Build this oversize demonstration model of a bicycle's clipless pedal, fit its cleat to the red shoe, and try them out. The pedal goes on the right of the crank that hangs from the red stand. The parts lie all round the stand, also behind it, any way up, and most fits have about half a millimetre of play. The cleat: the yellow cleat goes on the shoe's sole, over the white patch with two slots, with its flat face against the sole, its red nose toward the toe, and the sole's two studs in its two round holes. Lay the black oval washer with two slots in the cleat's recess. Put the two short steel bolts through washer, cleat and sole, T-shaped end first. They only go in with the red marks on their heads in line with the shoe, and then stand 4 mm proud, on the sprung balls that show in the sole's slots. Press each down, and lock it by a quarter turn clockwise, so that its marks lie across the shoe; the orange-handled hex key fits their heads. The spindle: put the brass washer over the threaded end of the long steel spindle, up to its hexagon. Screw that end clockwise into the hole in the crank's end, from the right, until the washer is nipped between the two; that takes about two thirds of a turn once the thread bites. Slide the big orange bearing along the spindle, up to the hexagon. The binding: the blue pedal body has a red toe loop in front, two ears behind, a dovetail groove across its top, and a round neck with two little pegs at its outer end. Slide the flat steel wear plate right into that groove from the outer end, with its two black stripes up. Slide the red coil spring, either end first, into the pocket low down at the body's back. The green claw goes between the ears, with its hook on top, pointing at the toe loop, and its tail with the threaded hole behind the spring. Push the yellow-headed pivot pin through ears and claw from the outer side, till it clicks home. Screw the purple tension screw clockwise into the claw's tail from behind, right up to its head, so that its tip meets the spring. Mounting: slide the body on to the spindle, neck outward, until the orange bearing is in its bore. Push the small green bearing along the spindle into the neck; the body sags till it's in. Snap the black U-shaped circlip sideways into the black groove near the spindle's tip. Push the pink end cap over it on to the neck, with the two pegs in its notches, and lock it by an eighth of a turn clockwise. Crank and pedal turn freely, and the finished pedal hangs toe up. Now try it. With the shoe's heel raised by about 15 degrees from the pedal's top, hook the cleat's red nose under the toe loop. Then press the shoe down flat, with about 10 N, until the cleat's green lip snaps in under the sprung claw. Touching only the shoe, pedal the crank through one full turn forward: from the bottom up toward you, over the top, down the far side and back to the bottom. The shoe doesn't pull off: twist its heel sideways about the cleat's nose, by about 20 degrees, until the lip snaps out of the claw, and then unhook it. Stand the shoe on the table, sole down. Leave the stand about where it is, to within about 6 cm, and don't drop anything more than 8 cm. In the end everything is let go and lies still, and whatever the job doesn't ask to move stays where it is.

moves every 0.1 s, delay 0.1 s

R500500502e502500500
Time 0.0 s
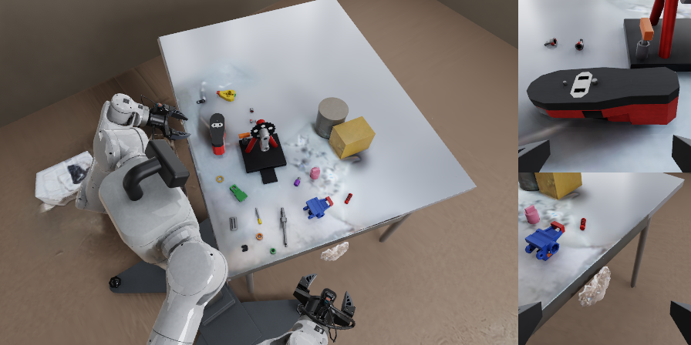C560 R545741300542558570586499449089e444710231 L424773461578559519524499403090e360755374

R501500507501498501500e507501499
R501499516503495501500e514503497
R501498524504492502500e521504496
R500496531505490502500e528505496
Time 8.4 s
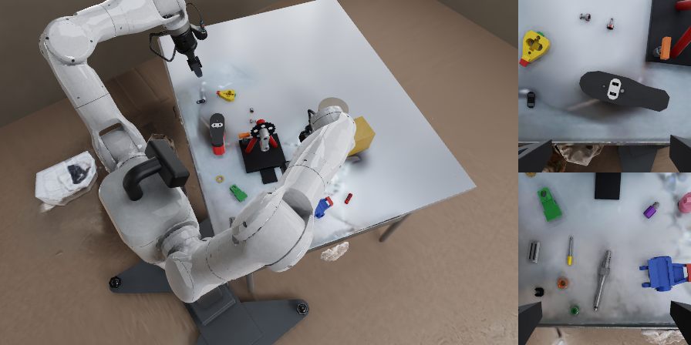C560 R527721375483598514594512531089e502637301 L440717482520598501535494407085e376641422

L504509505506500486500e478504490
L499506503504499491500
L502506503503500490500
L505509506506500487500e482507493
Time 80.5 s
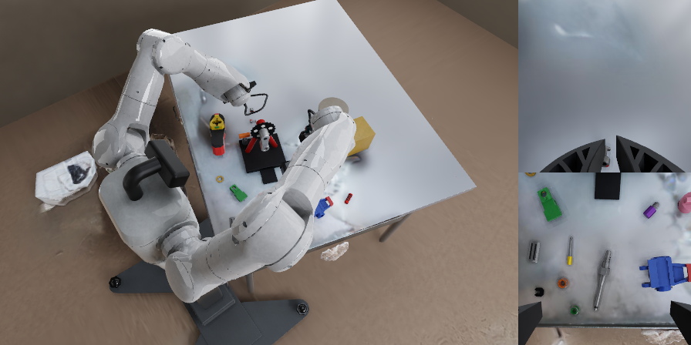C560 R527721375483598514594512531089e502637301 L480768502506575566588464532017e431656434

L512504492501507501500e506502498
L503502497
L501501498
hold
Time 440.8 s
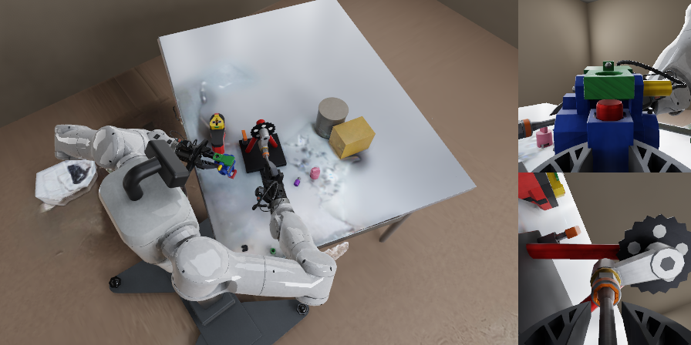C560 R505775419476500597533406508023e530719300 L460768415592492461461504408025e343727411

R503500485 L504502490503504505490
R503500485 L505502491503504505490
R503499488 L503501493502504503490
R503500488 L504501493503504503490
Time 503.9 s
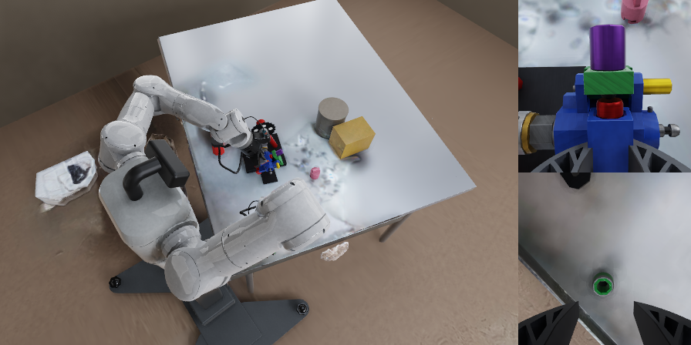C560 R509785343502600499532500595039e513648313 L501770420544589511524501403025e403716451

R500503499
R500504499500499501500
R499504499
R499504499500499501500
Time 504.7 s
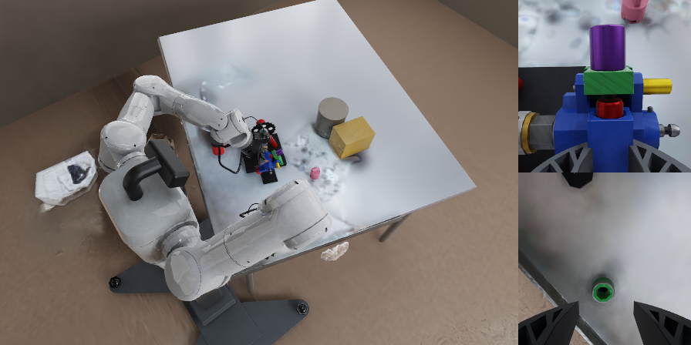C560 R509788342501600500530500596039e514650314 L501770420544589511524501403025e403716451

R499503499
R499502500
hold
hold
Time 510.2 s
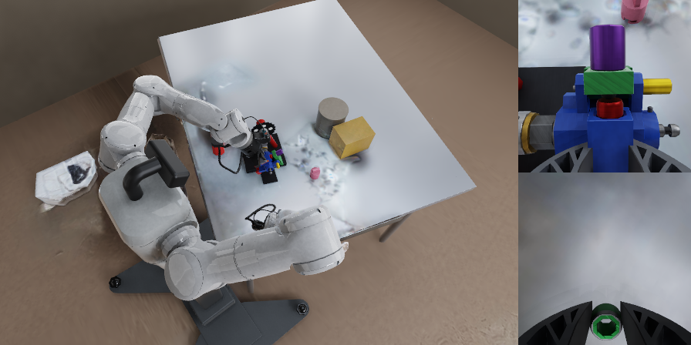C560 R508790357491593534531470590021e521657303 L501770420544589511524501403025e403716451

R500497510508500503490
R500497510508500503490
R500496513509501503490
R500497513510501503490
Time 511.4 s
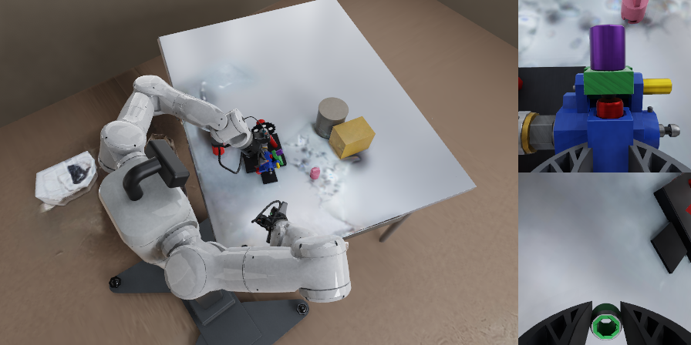C560 R508785372482573566536442573021e527667294 L501770420544589511524501403025e403716451

R500497511508500502490
R501496512508501503490
R500495513509501503490
R500495514510500503490
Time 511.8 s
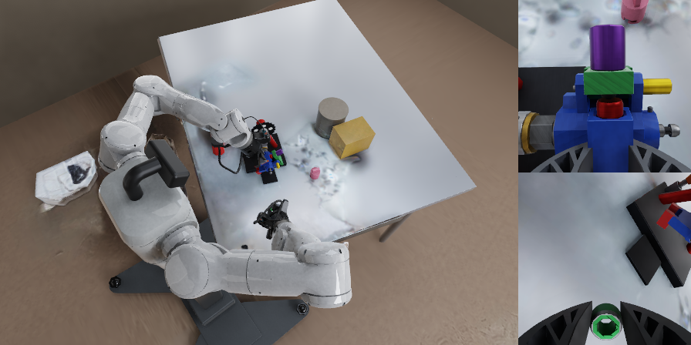C560 R508783378480562576539434564021e529673292 L501770420544589511524501403025e403716451

R499497511508500503490
R501497511508501502490
R500496513509500503490
R500496514510500503490
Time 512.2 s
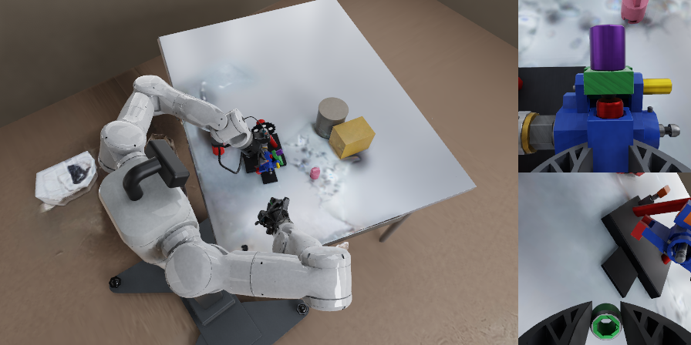C560 R508781383478550584542427555021e531679292 L501770420544589511524501403025e403716451

R500497512508500502490
R499497511508500503490
R500495513509500503490
R500496513509501503490
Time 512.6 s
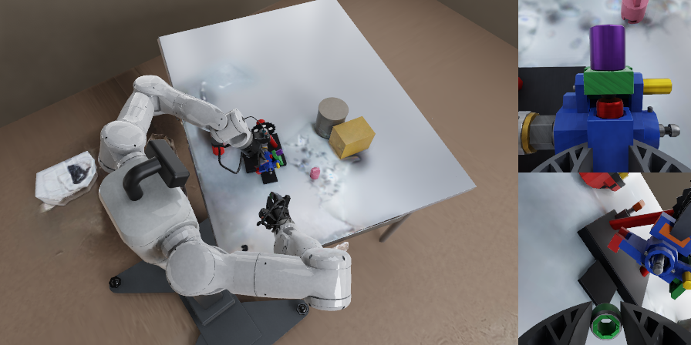C560 R508780388476538589545422545021e532685293 L501770420544589511524501403025e403716451

R500497512508501502490
R499498510507500502490
R499497510507499502490
R499497510507500502490
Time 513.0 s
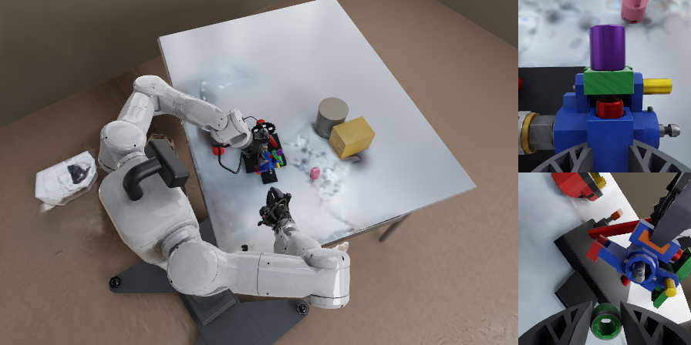C560 R508778393476526593547419535021e533691295 L501770420544589511524501403025e403716451

R499497509506500502490
R499498508505500502490
R500498507505500501490
R499498506504499501490
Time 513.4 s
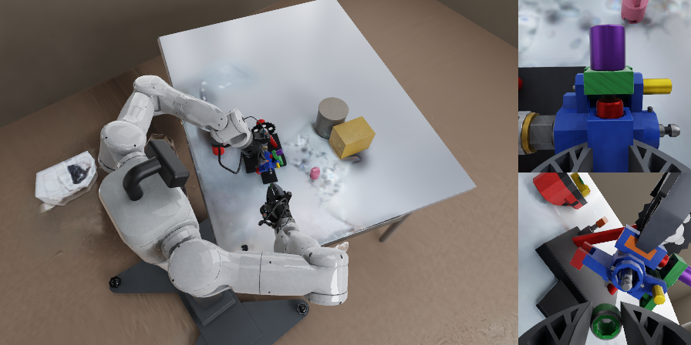C560 R508777397476518596550418528021e533696297 L501770420544589511524501403025e403716451

R499498506504499501490
R499498506504500501490
R499499505503500501490
R499498504503500501490
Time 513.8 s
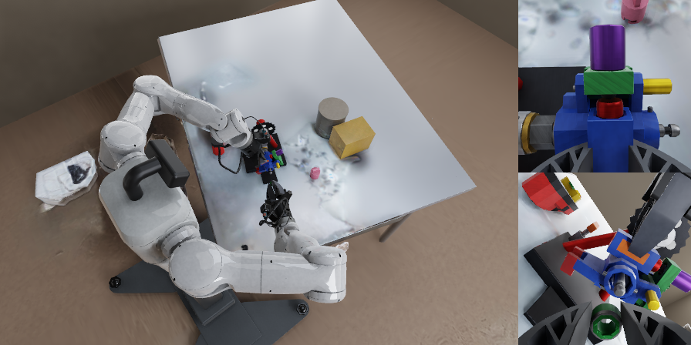C560 R508776399476512596551417523021e534699298 L501770420544589511524501403025e403716451

R499498504503500501490
R498499504503500501490
R499499504
R499499503502499501490
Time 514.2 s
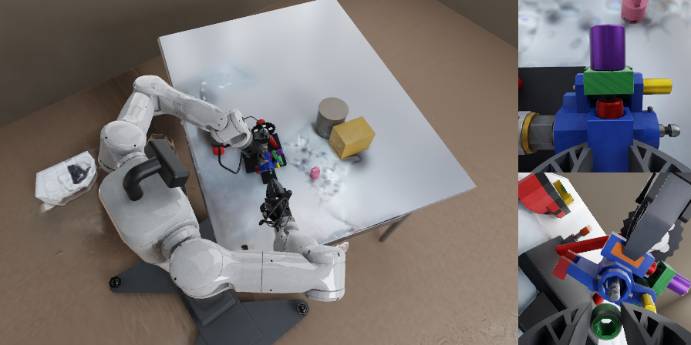C560 R508776400476508597551417519021e533701300 L501770420544589511524501403025e403716451

R499498504503499501490
R499499503
R499499503502500501490
R499499503
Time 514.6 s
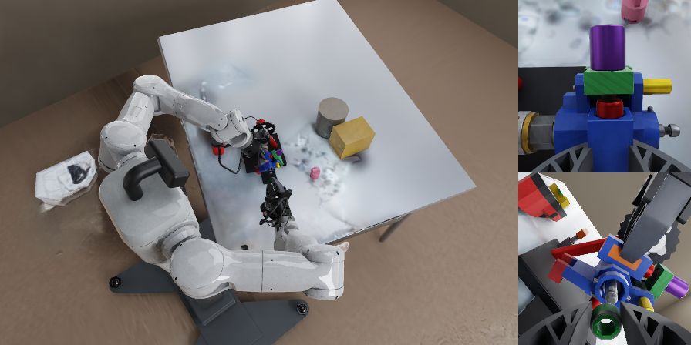C560 R508775402476505597552416517021e533703301 L501770420544589511524501403025e403716451

R499499504502500501490
R500498504503500501490
R499499503503500501490
R499499503
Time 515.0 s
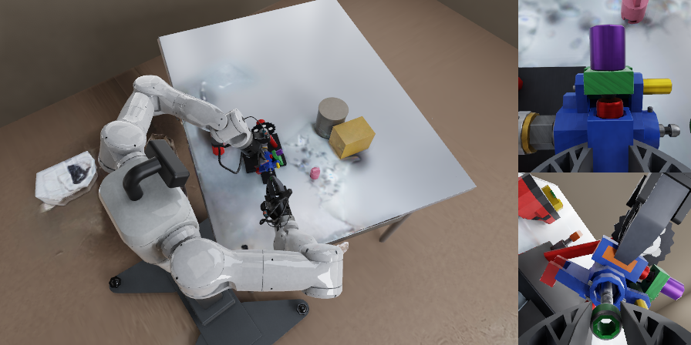C560 R508775403476501597553417514021e533704302 L501770421544589511524501403025e403716451

R499499502
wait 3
R499500501
R499500503
R498500503499501500490
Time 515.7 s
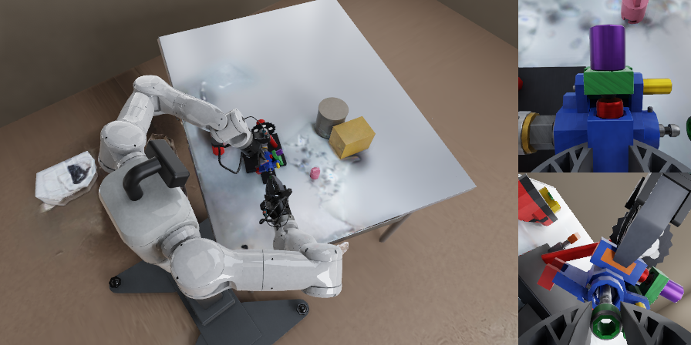C560 R508774404476500597554417513021e533705302 L501770421544589511524501403025e403716451

R498501503
R497500503499500500490
R499500503
R499499503
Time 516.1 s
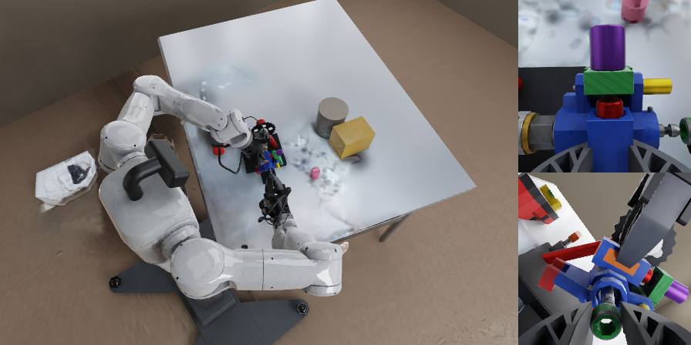C560 R507775405477501597554417514021e533705303 L501770421544589511524501403025e403716451

R499499503
R499499503
R499500503
R500500503
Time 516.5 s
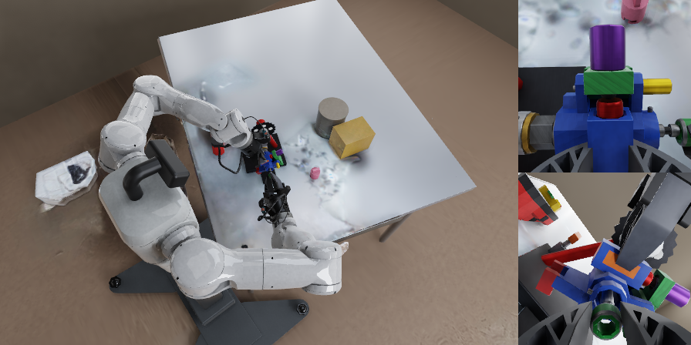C560 R507775406477501597554417514021e533705304 L501770421544589511524501403025e403716451

R500500503
R499501503
R499501503
R499501503
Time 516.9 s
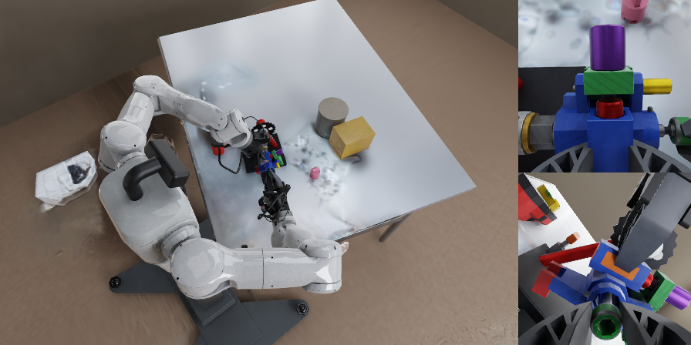C560 R507774407477501597554417514021e533705305 L501770421544589511524501403025e403716451

R499501503
R499501503
R499501503
R498501503
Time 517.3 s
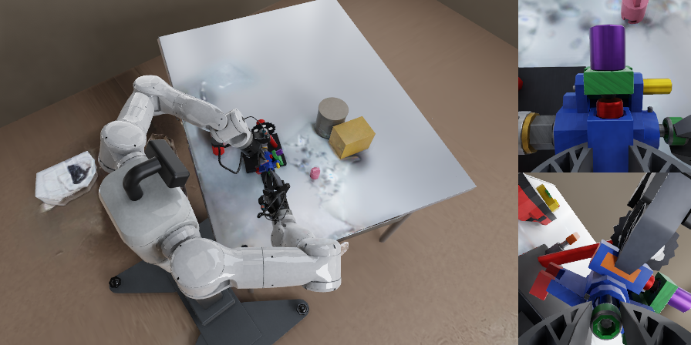C560 R506774408477501597554417514021e533705306 L501770421544589511524501403025e403716451

R498501503
R499501503
R499501503
R499501503
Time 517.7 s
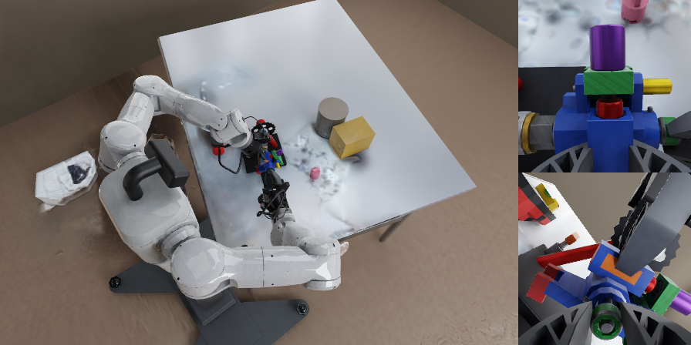C560 R506774410477501597554417514021e533706307 L501770421544589511524501403025e403716451

R499501502
R499501502
R499501502
R499501502
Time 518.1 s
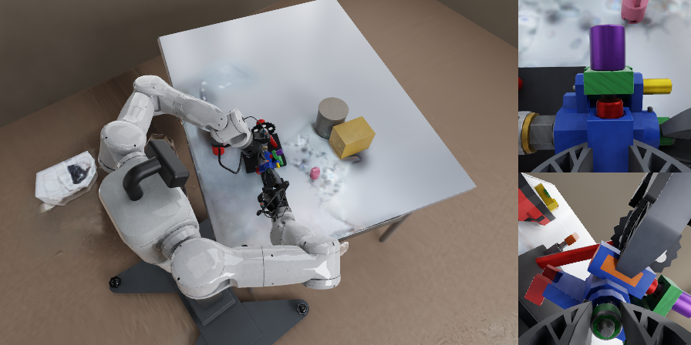C560 R506774411477501597554417514021e533706307 L501770421544589511524501403025e403716451

R499501502
R499501502
R499501503
R499501503
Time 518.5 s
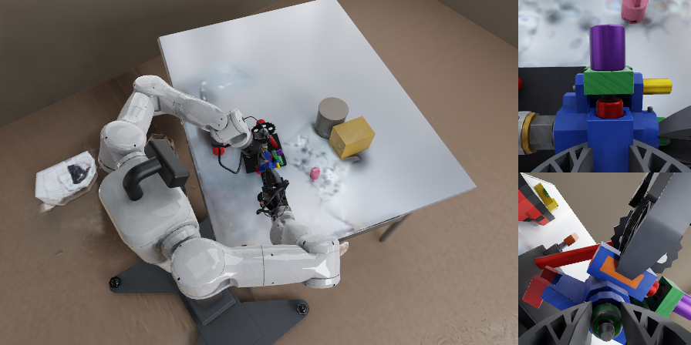C560 R506774412477501597554417514021e532706308 L501770421544589511524501403025e403716451

R499501502
R499501502
R499501502
R499501502
R500500500
hold
R500500499
hold
R500500500500500500514
R500500500500500500512
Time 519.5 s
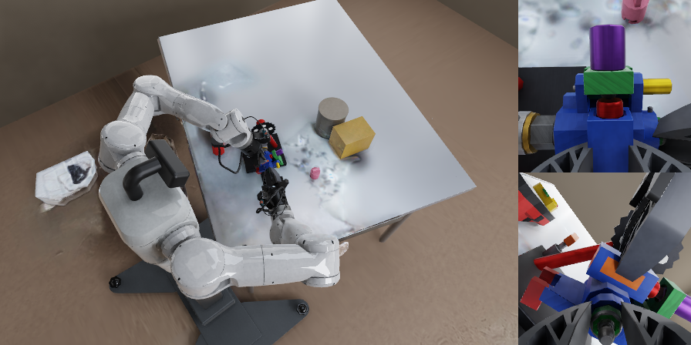C560 R505774412477501597554417514021e532706308 L501770421544589511524501403025e403716451

R500500499500500500510
hold
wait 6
R501500495
R502500490
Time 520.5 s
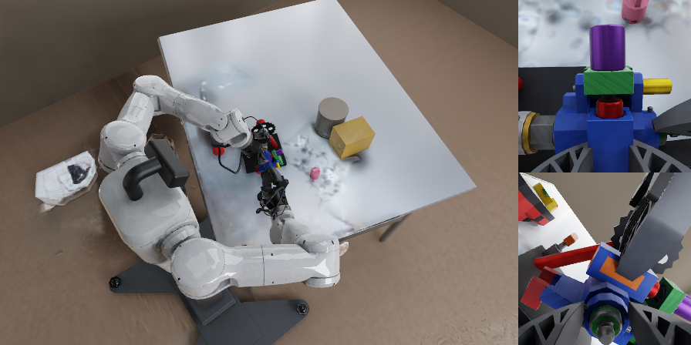C560 R505774412476501597554417514032e532706308 L501770421544589511524501403025e403716451

R504500487
R504499486
R504499486
R504499486
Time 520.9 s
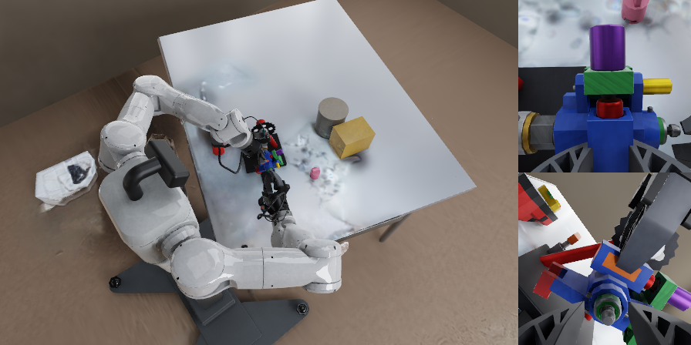C560 R507775407476501597554417514032e533705304 L501770421544589511524501403025e403716451

R504500489
R503500489499500500500
R501500487498499499500
R501501486497498498500
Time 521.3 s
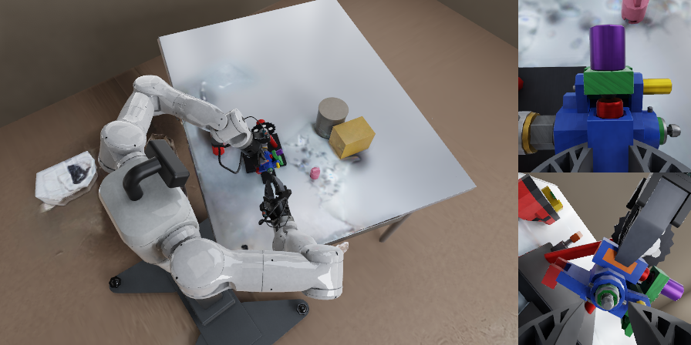C560 R508775402476502597553417515032e533704301 L501770421544589511524501403025e403716451

R502501486497499499500
R502500490498499499500
R498502490495498498514
R496503488493496497514
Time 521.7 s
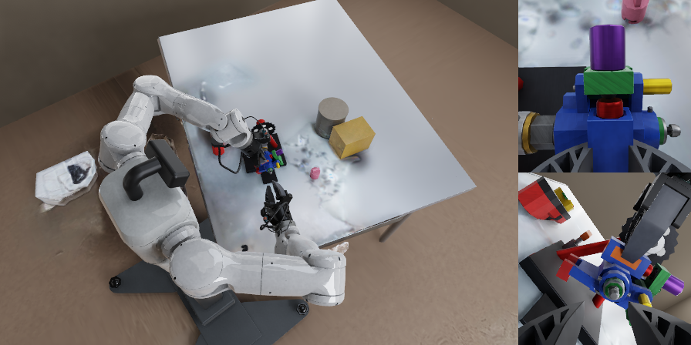C560 R508775396474507596551416520034e533700297 L501770421544589511524501403025e403716451

R496502487492496496508
R497502490494497497500
R497501491494497497500
R495504489492496496500
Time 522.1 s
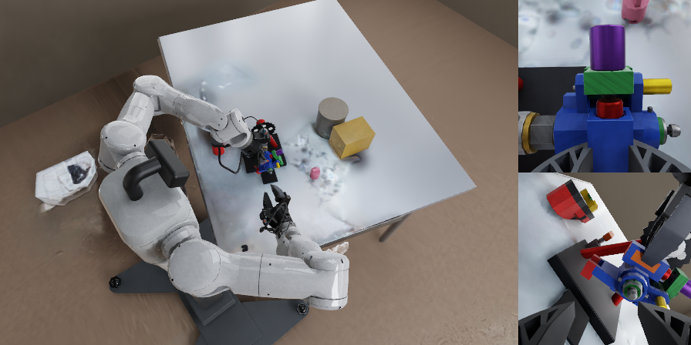C560 R506777392469518593546417531045e533694294 L501770421544589511524501403025e403716451

R496503488491496496500
R497502491493497497500
R497501492494497497500
R495504489492496496500
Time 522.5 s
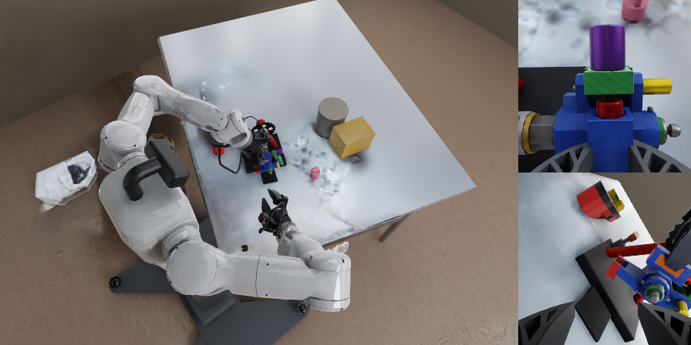C560 R503778387465530589539419543045e533688292 L501770421544589511524501403025e403716451

R495504488491496495500
R497502492493497497500
R496501492493497497500
R494503489492495496500
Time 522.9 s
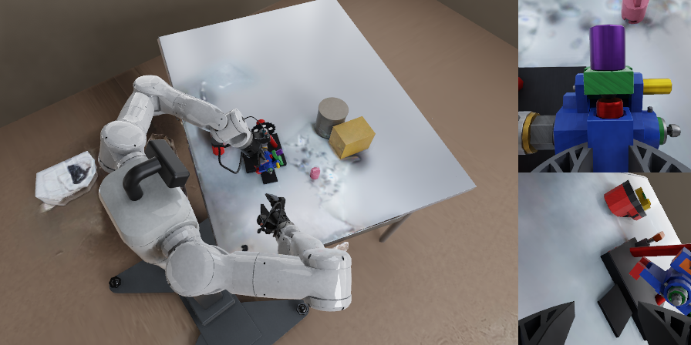C560 R502780383462542583533423554045e532682292 L501770421544589511524501403025e403716451

R494503488491495495500
R496503492493497497500
R496502492494497497500
R495504488492495496500
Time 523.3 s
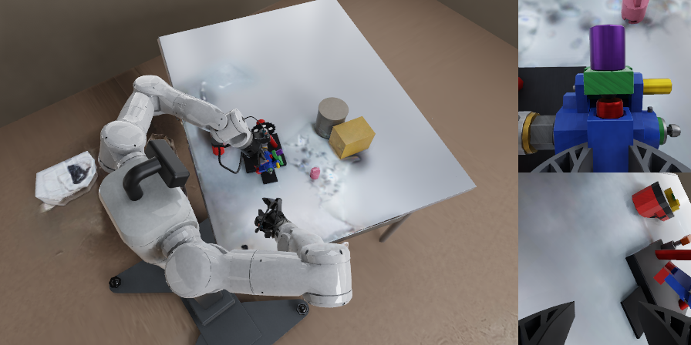C560 R499781378460553575525428564045e530676293 L501770421544589511524501403025e403716451

R494504488491495495500
R496502492493497497500
R496502491493496497500
R495504488491495496500
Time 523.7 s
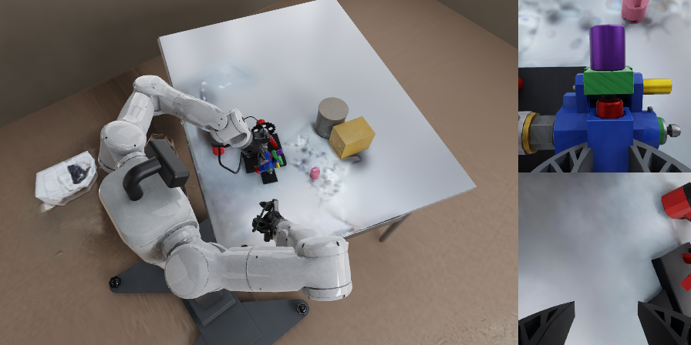C560 R497783374459563566518435574045e528671295 L501770421544589511524501403025e403716451

R494503488491495495500
R496502492494497497500
R496502491493497497500
R495504488491496496500
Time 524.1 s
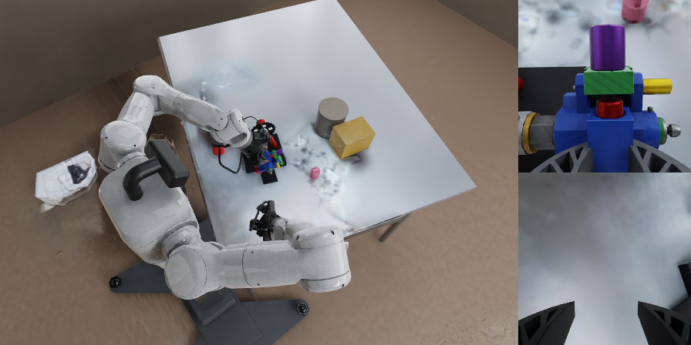C560 R495784369459572556510443581045e526666298 L501770421544589511524501403025e403716451

R494504488491495495500
R496503492494496497500
R496502492494496497500
R495503489491495496500
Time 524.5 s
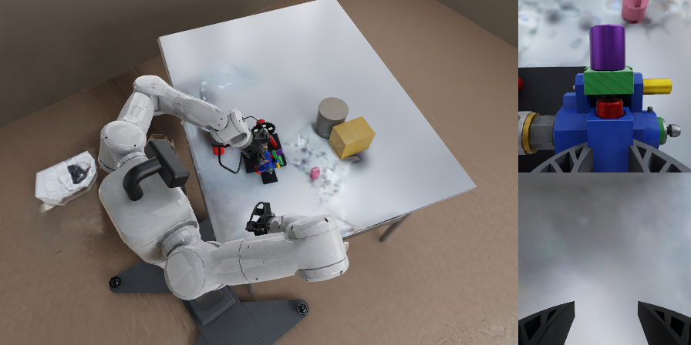C560 R493786365460580545502452588045e524661303 L501770421544589511524501403025e403716451

R494503488490495495500
R496502492494496496500
R495502492494496497500
R495503489492496496500
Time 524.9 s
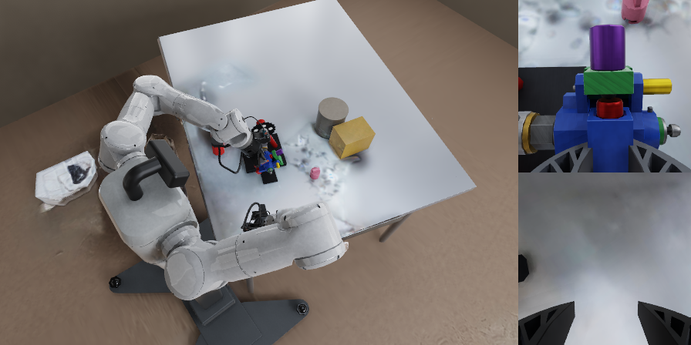C560 R491787360462586533495463593045e522658308 L501770421544589511524501403025e403716451

R495503489491495496500
R496502491493496497500
R497502493494497497500
R496502492494497497500
